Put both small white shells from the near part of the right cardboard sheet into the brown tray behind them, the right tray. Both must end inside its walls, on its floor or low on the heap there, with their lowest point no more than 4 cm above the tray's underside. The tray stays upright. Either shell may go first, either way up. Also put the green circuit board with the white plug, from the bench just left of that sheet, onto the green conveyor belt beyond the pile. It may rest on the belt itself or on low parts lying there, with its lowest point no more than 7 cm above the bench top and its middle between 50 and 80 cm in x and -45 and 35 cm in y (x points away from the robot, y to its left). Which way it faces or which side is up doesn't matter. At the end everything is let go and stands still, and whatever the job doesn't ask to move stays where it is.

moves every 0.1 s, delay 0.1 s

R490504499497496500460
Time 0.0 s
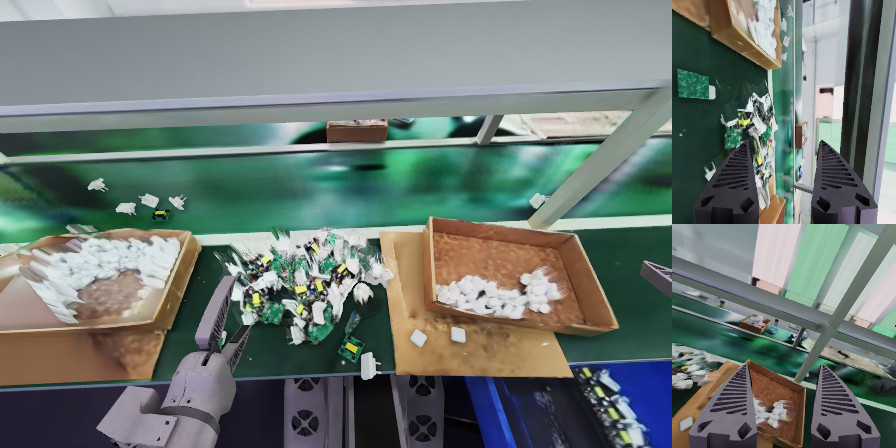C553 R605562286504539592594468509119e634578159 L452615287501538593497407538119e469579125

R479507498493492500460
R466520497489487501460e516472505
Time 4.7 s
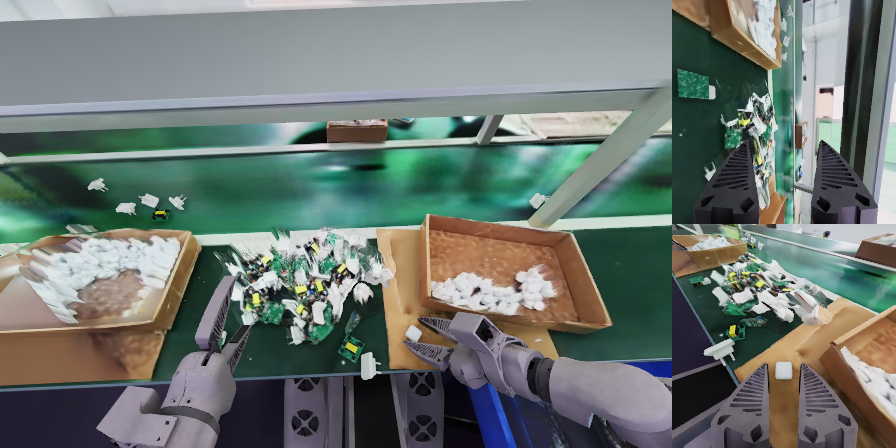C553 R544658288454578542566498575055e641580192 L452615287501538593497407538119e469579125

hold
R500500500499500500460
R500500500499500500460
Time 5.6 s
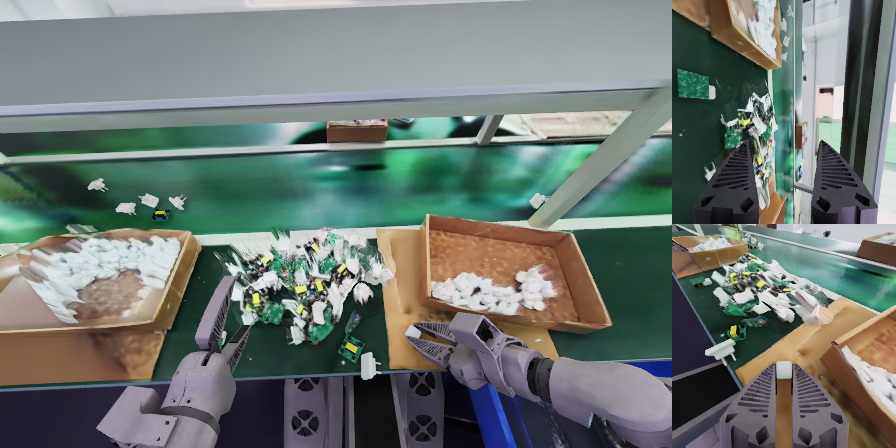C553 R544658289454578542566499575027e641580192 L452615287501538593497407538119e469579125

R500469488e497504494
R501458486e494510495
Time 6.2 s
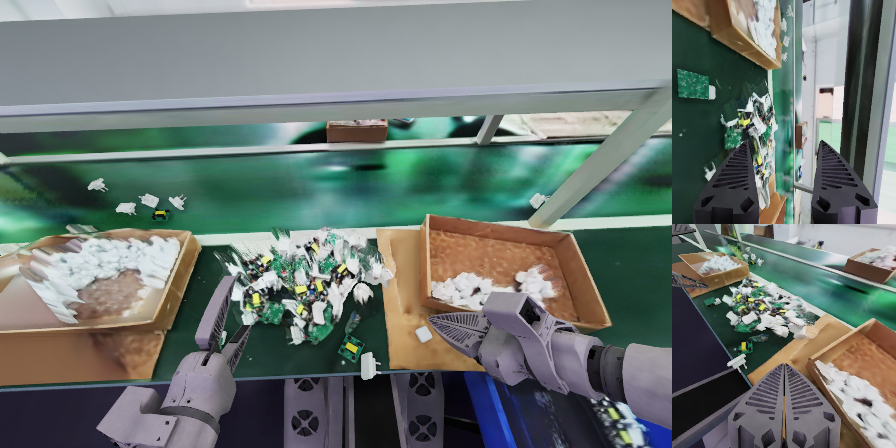C553 R548636288454578542568500574000e641579194 L452615287501538593497407538119e469579125

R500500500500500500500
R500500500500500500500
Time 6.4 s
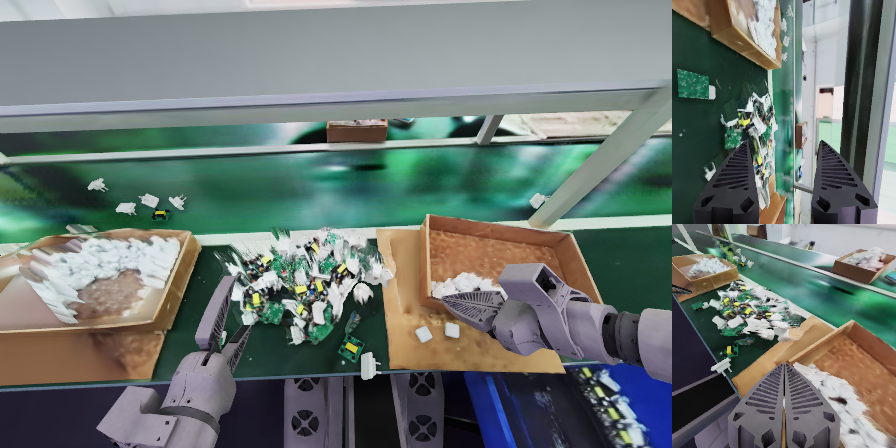C553 R555632297456578544570499571000e643576198 L452615287501538593497407538119e469579125

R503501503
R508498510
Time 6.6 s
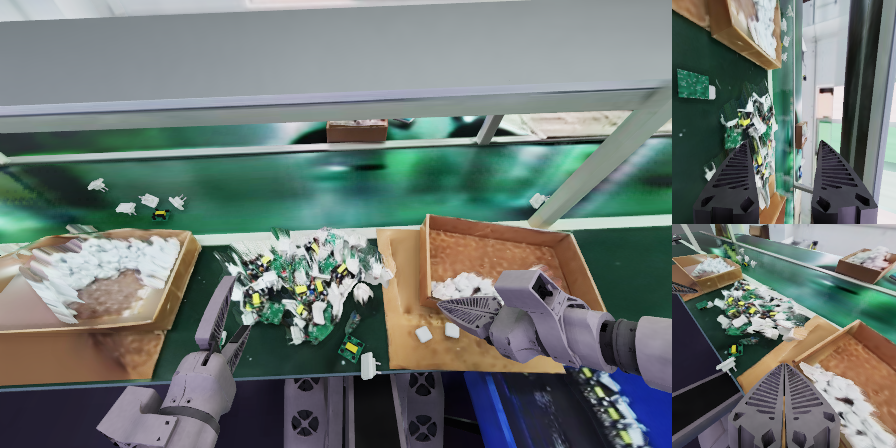C553 R555633296456579543570500572000e643577198 L452615287501538593497407538119e469579125

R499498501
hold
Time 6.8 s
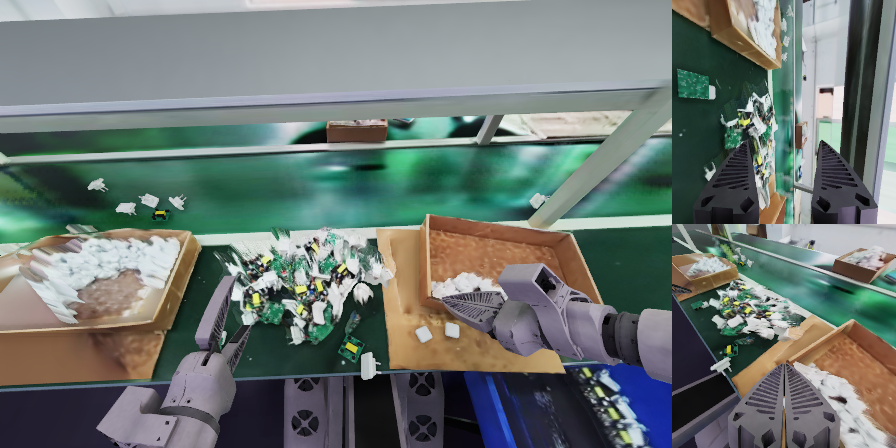C553 R556633297456579543570500571000e643576199 L452615287501538593497407538119e469579125

hold
R498495495500500500540
R497491488500500500540
R497500478500504500540
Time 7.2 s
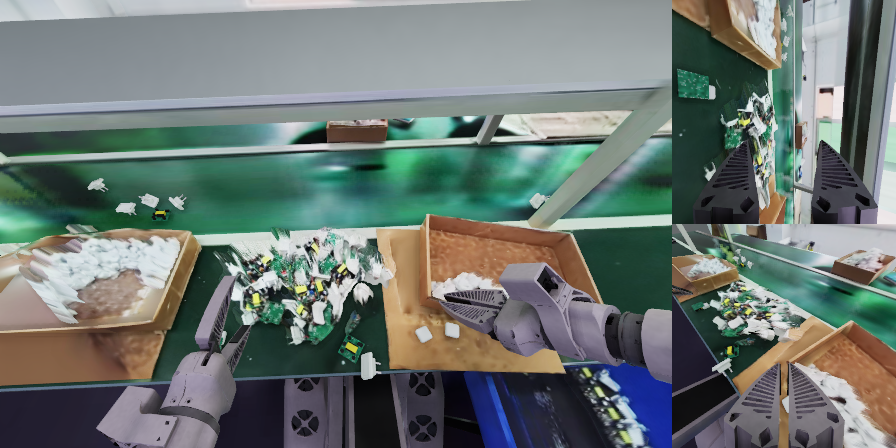C553 R555631296456579544570500571023e643577198 L452615287501538593497407538119e469579125

R495510470500508500522
R494527471500511501512e492514460
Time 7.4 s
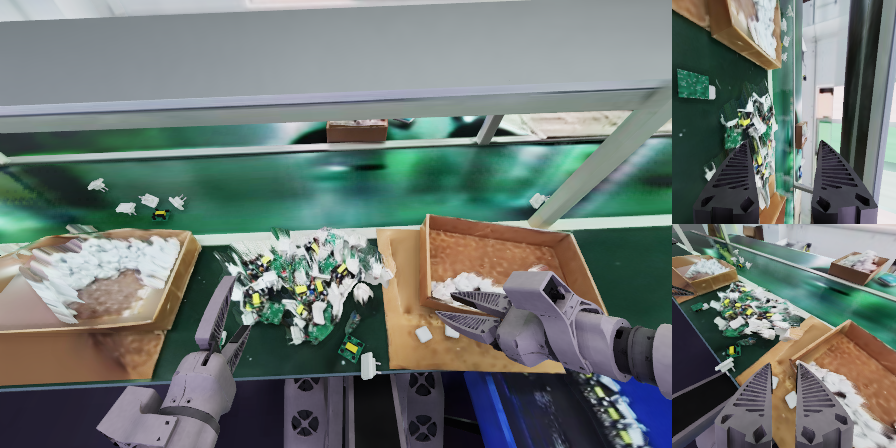C553 R556630294458578546572498569044e642578196 L452615287501538593497407538119e469579125

R495539478500514501500e492510455
R496540482499511501500
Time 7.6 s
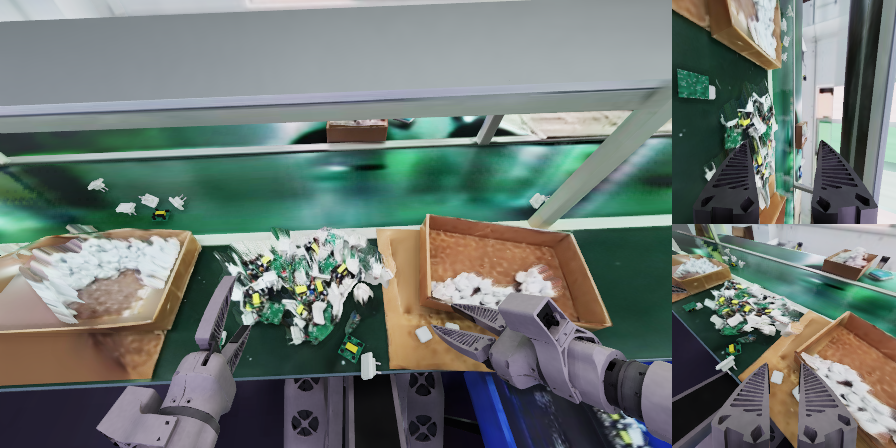C553 R555636288463578551579498561054e639583187 L452615287501538593497407538119e469579125

R497531488499506501500
R498522493500503501500
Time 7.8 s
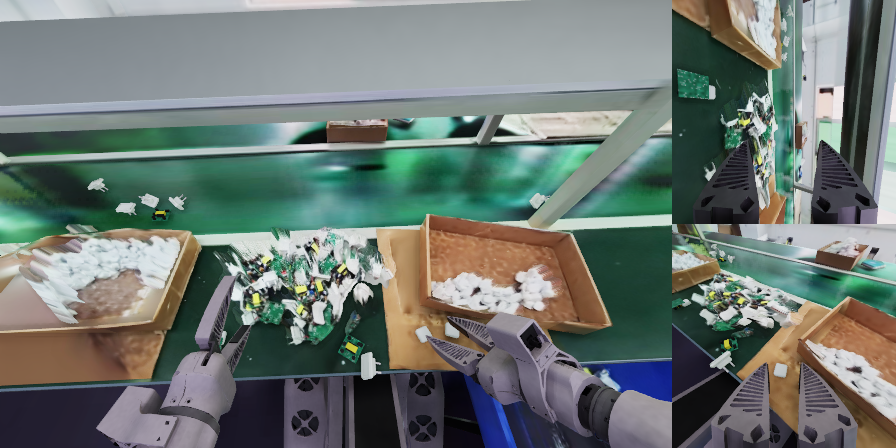C553 R554644285466578553583498556055e638584181 L452615287501538593497407538119e469579125

R499516496
R498509496
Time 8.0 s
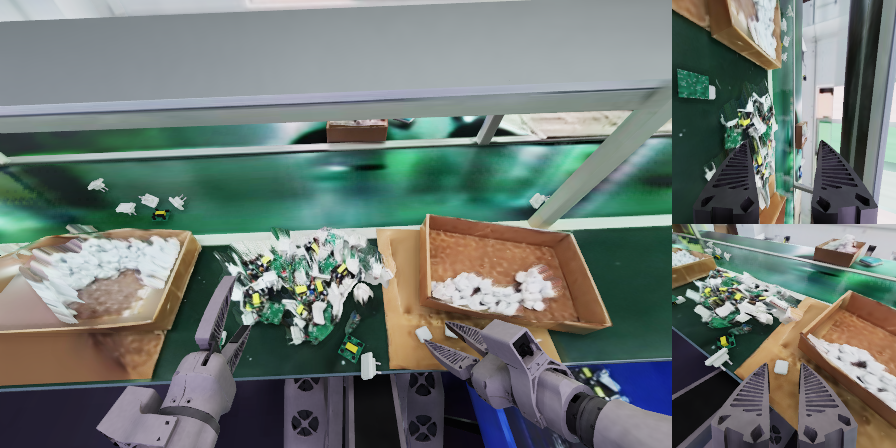C553 R554648285467578554584498555055e637585178 L452615287501538593497407538119e469579125

R499503498
hold
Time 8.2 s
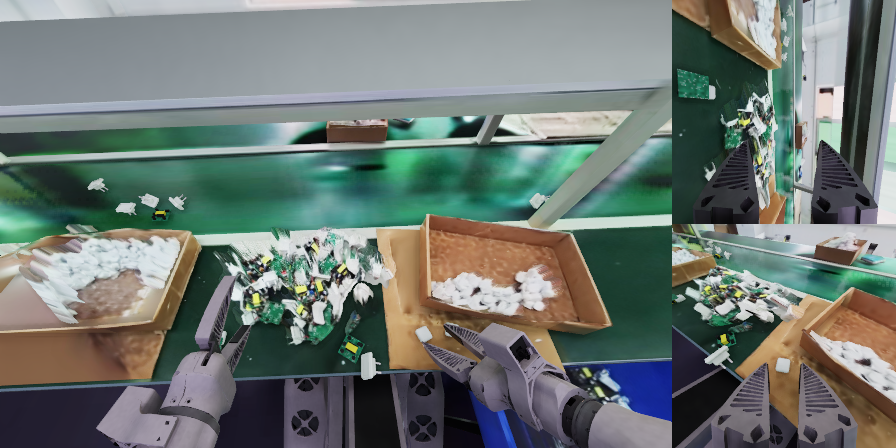C553 R554649284467578553584498555055e636585176 L452615287501538593497407538119e469579125

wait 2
R497505504
R494509508
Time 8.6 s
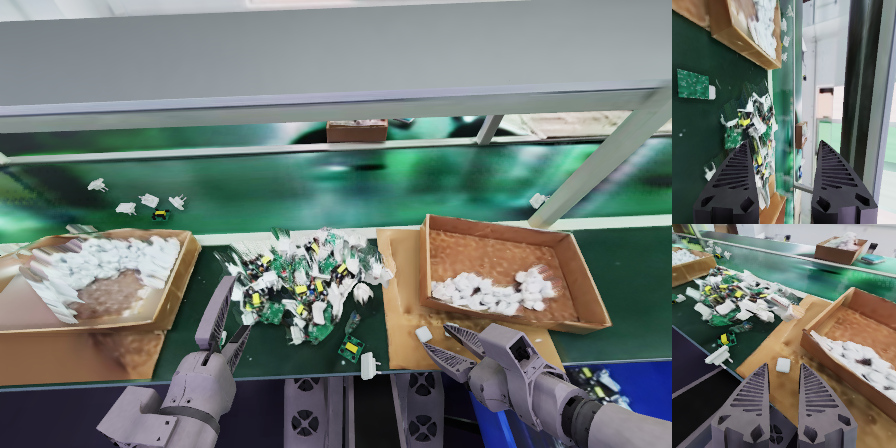C553 R553650283466578553584499555055e636586177 L452615287501538593497407538119e469579125

R495514514500500500500
R496518515
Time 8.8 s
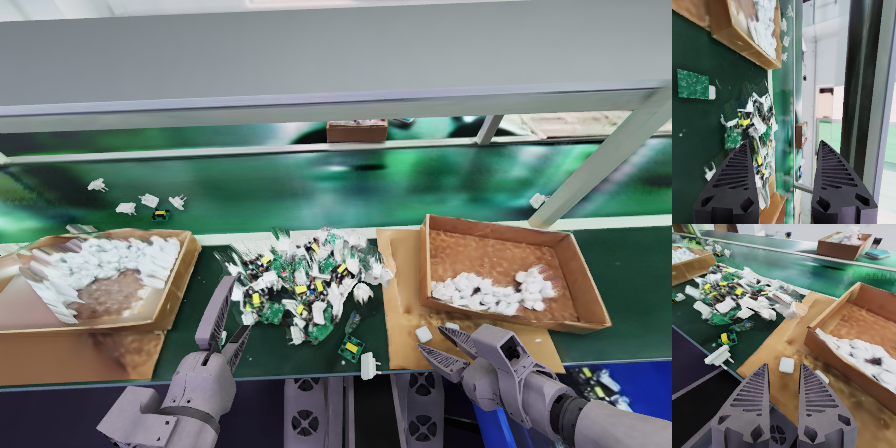C553 R551653284466578552584500555055e636587179 L452615287501538593497407538119e469579125

R498513513
R499506509
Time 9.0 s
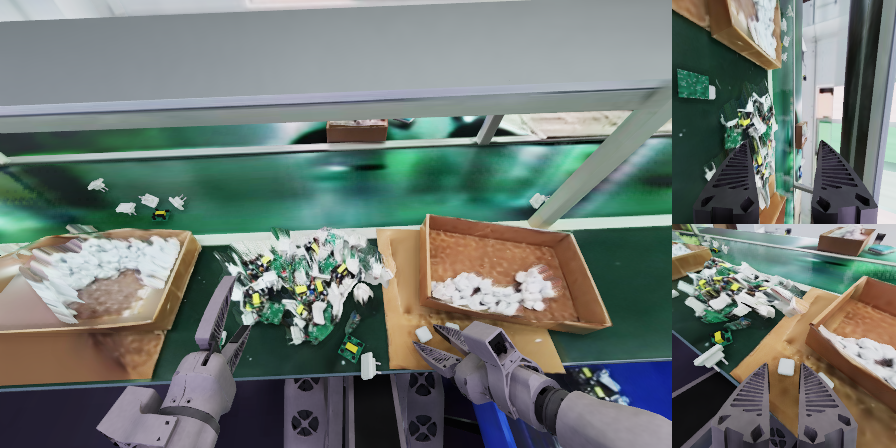C553 R551657286466578552584500555055e636588181 L452615287501538593497407538119e469579125

R500502505
R500500503
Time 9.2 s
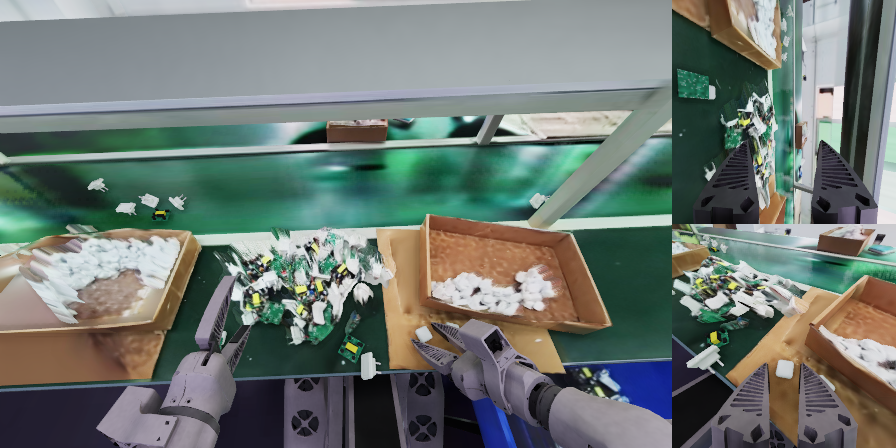C553 R550659288466578552584500555055e635589182 L452615287501538593497407538119e469579125

hold
hold
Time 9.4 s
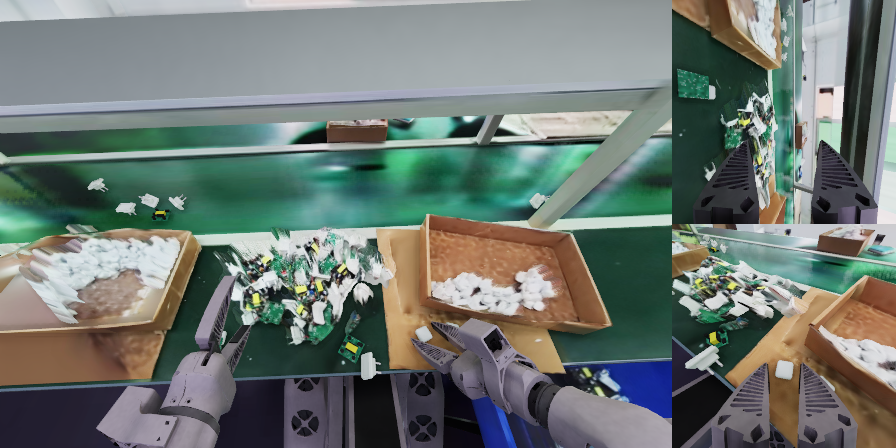C553 R550659288466578552584500555055e635589182 L452615287501538593497407538119e469579125

hold
hold
R501500500500500499460
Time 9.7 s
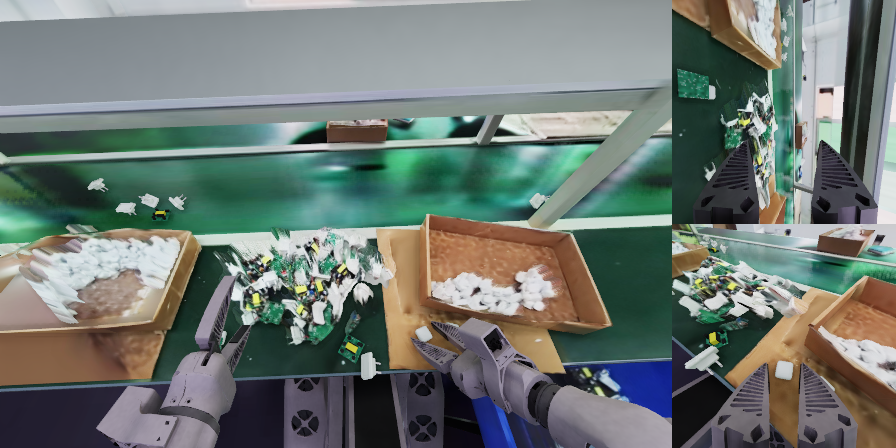C553 R550659288466578552584500555055e635589182 L452615287501538593497407538119e469579125

R500500500500500499460
R500500500500500500464
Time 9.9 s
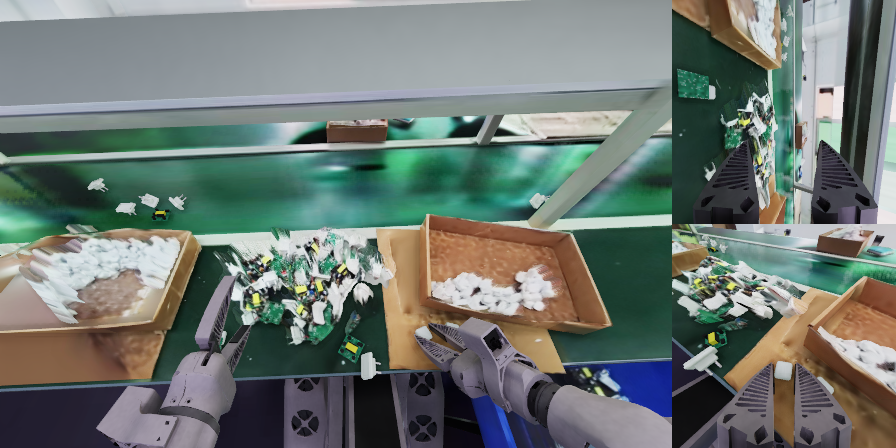C553 R551659288467578553584499555032e635589182 L452615287501538593497407538119e469579125

R500500499500500500472
R500500499500500500472
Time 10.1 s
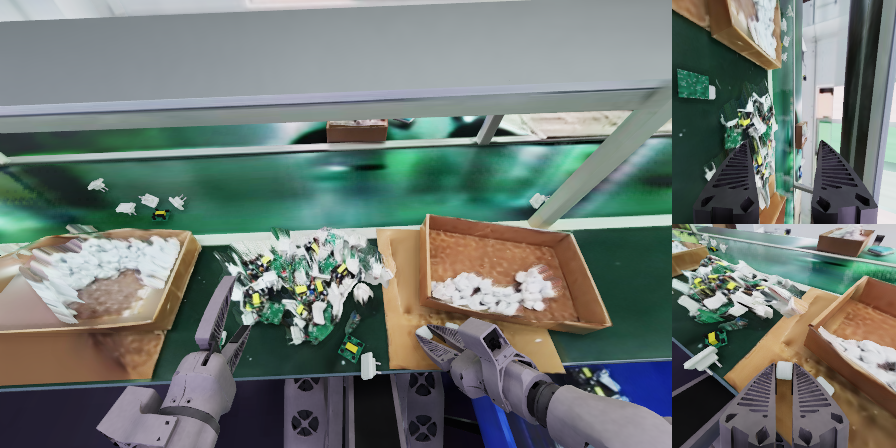C553 R550659288466578552584499555028e635589182 L452615287501538593497407538119e469579125

R500500500500500500472
hold
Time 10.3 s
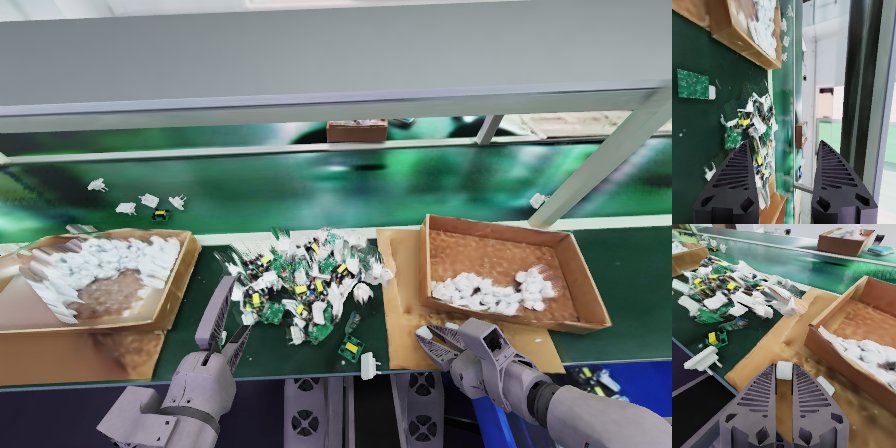C553 R550659288466578552584499555028e635589182 L452615287501538593497407538119e469579125

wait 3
R500491497
R500482494
R500468489
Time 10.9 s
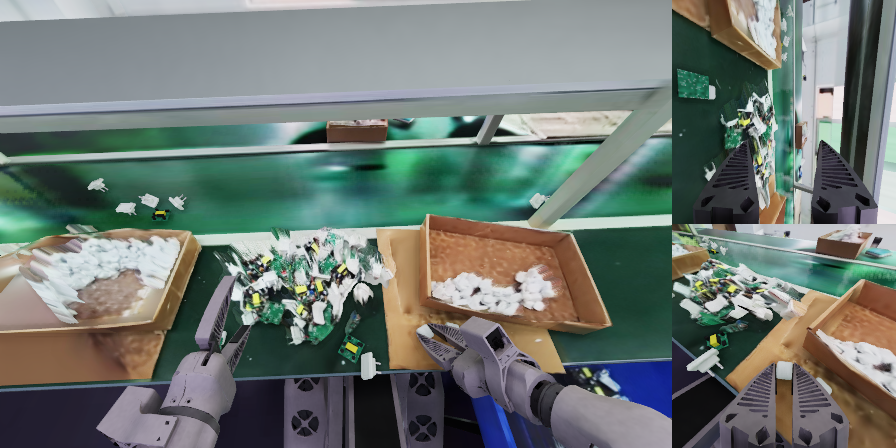C553 R551656288466578553584499554028e635588182 L452615287501538593497407538119e469579125

R500456488
R508451502
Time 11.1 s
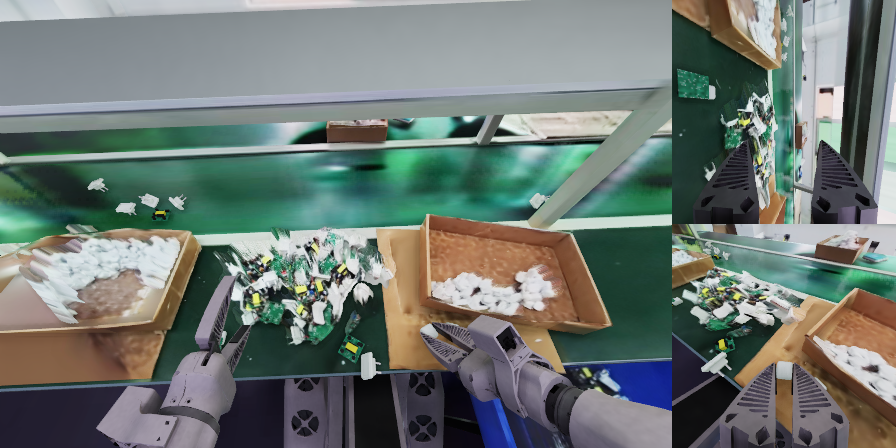C553 R551648286466578553584500554028e636587183 L452615287501538593497407538119e469579125

R517449518
R528462539
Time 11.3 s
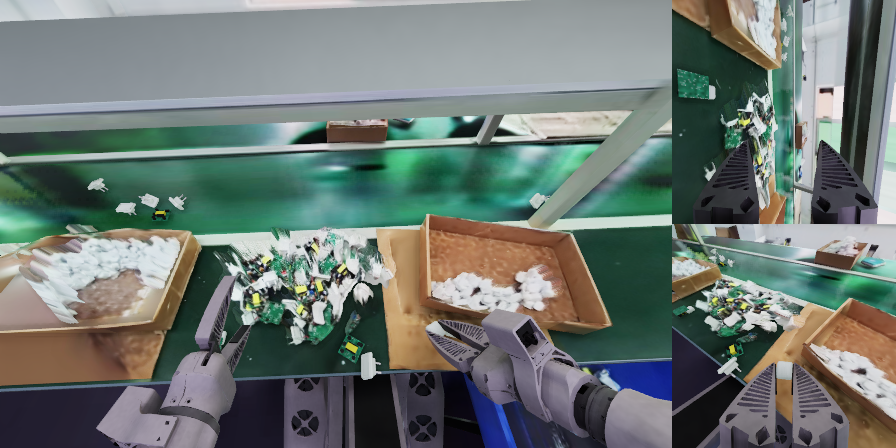C553 R552637287465578552584501555028e638585187 L452615287501538593497407538119e469579125

R534477551
R536490557e510477529
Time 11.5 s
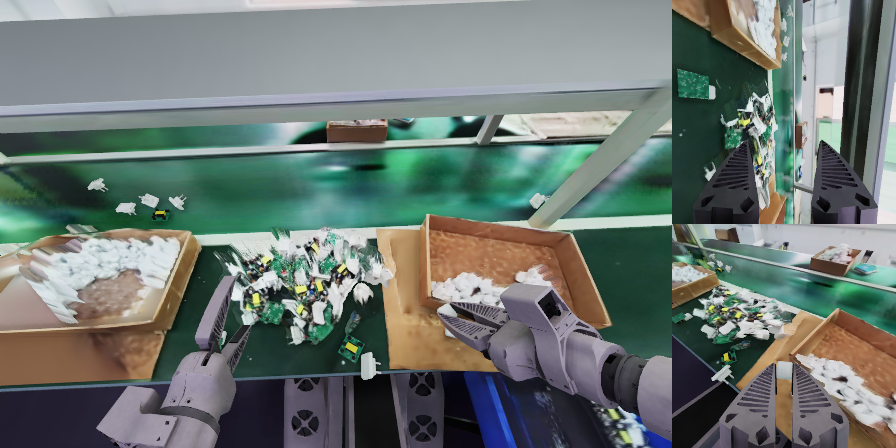C553 R558631294465578552583501555028e641581194 L452615287501538593497407538119e469579125

R537498560e507480527
R536508559
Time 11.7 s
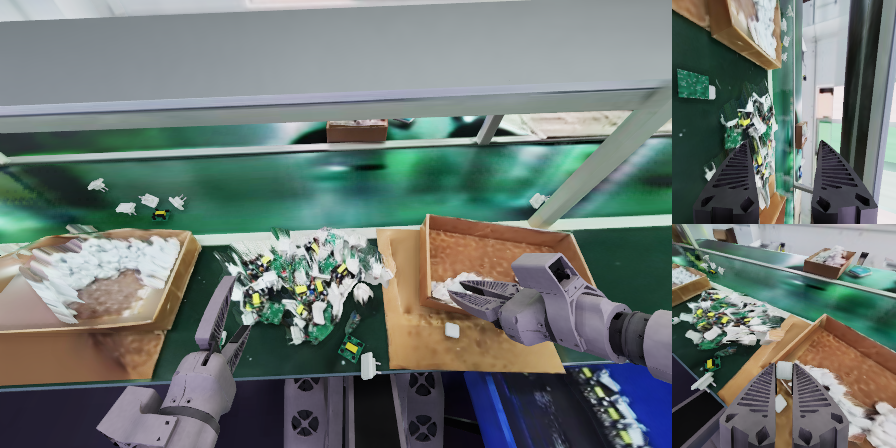C553 R565631305466579551583500555028e642577199 L452615287501538593497407538119e469579125

R535512560
R533519557e493510524
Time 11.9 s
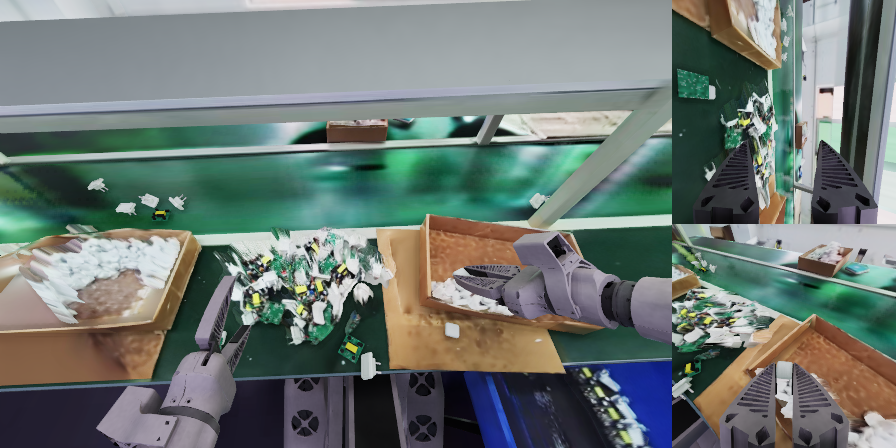C553 R571635315466579550583501556028e643575204 L452615287501538593497407538119e469579125

R532521557503501500490e486524524
R519526543
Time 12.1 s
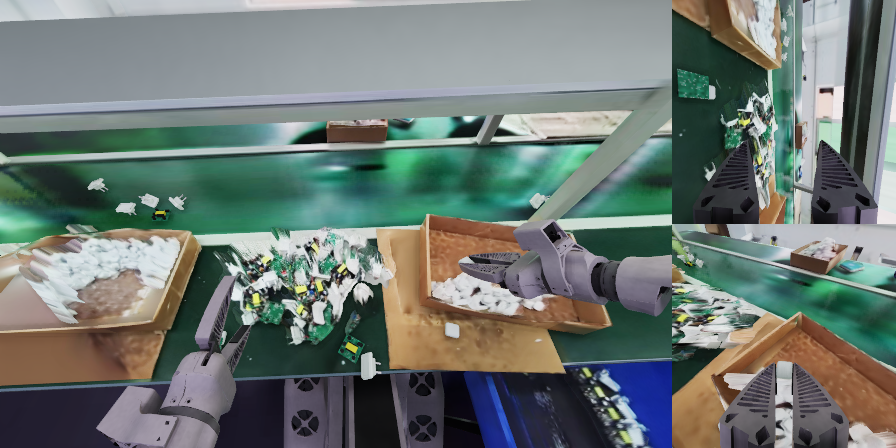C553 R579642326467579551583499555028e642576208 L452615287501538593497407538119e469579125

R514525535
R508523523
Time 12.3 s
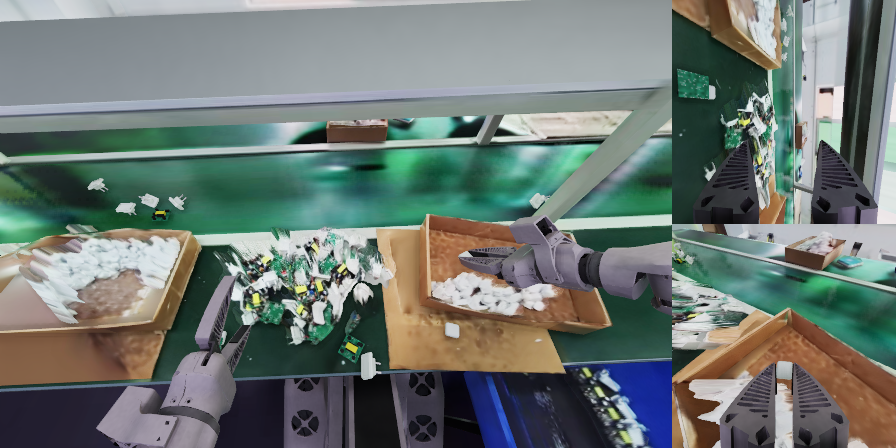C553 R583649333467579551583499555028e639581211 L452615287501538593497407538119e469579125

R505519516
R502514509
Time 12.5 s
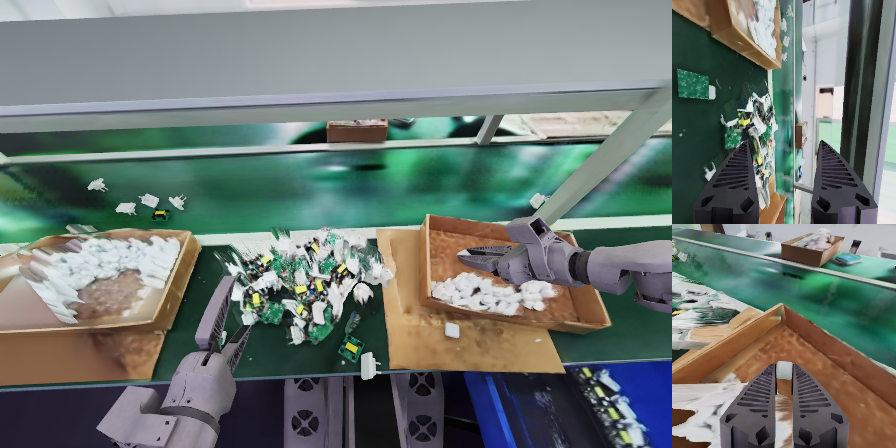C553 R585654337467579552584499555028e638583213 L452615287501538593497407538119e469579125

R501510505e493510501
R500504503e495508500
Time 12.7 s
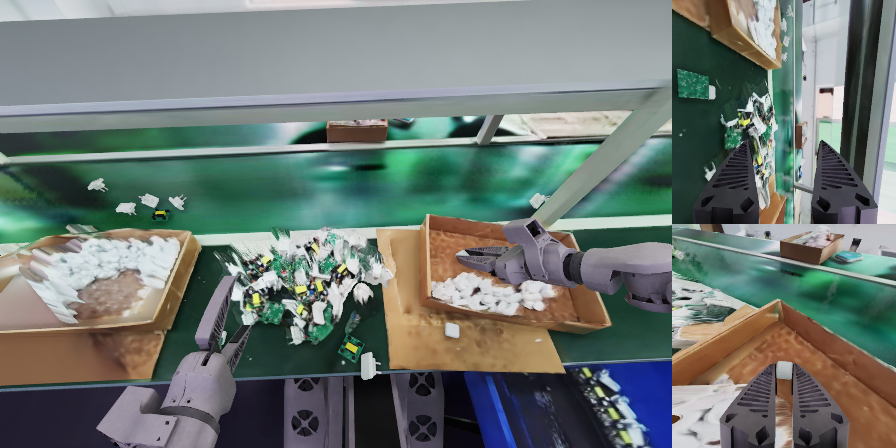C553 R586656338466578552584499555028e636585213 L452615287501538593497407538119e469579125

R498503499
R500501499
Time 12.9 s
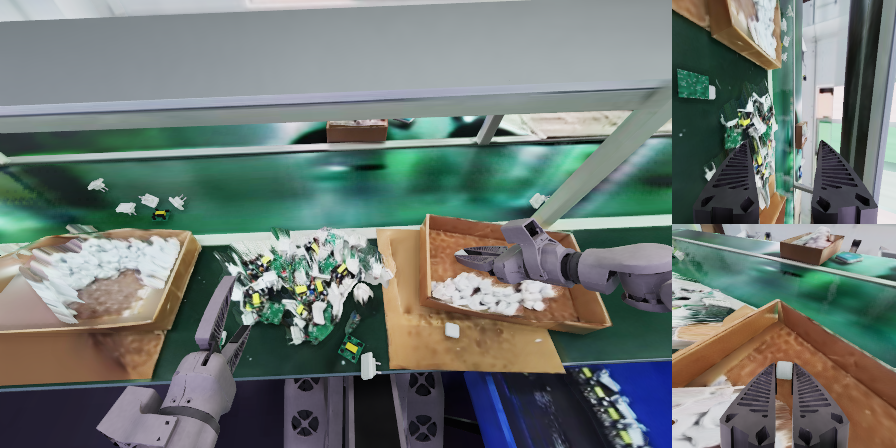C553 R585657339466578553584499555028e636586213 L452615287501538593497407538119e469579125

hold
hold
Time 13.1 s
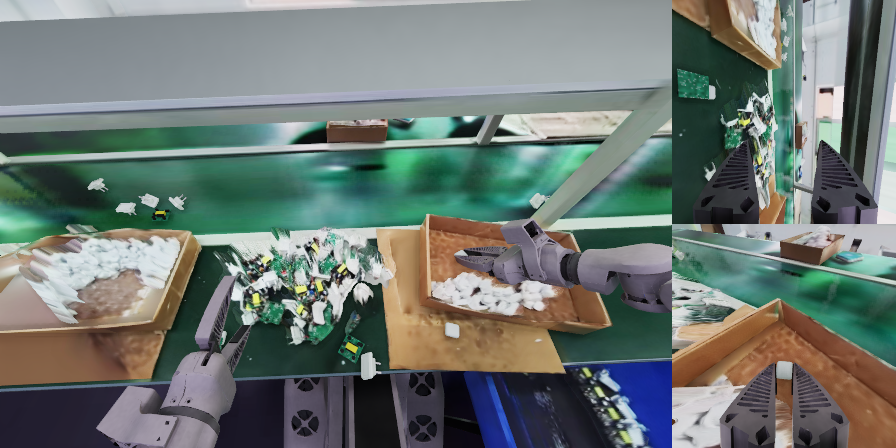C553 R585657339466578552584500555028e635586213 L452615287501538593497407538119e469579125

hold
R501500500500500500529
R501499500500500500529
R499491497500500500525
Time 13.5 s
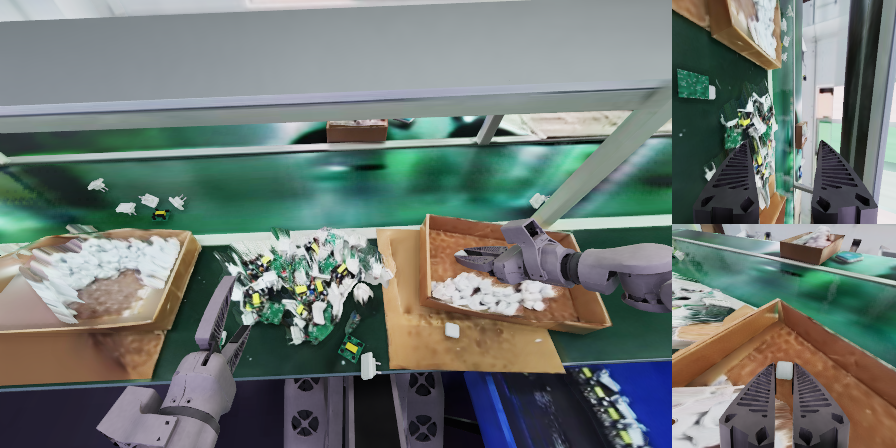C553 R585657339466578553584500555040e636586213 L452615287501538593497407538119e469579125

R498482493500500500505
R495471483500502500500
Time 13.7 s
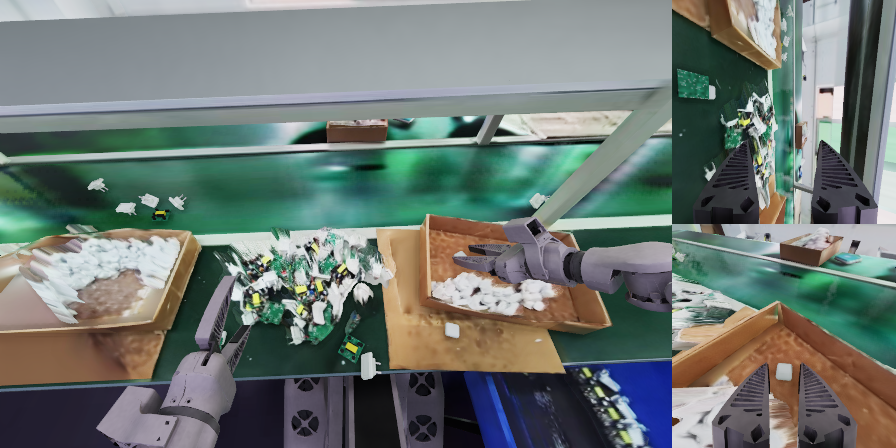C553 R585654338466578553584500555054e636585213 L452615287501538593497407538119e469579125

R494465475501503499500
R489468461502506500500
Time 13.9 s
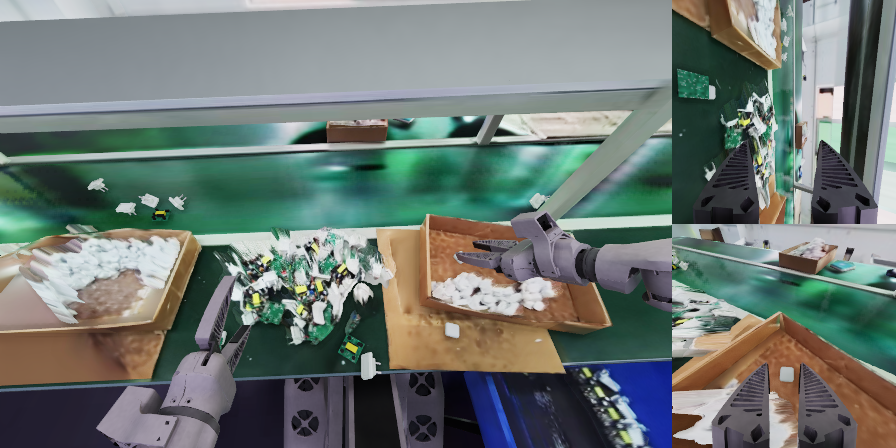C553 R585648337466577554585500553054e637584212 L452615287501538593497407538119e469579125

R486470452503510501500e497514460
R482485439502513501500e486529451
